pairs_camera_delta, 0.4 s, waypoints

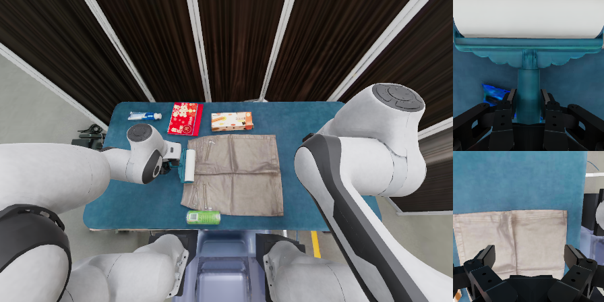R 253 47 552, -1 40 92, -4 92 -40, 85. L -272 63 795, -6 36 93, 2 93 -36, 29. Camera 837, -1 -37 -93

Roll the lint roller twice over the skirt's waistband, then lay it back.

L: position x=-4 y=-3 z=-33 rotation rx=-0.3 ry=+0.9 rz=+0.8 grip=-29
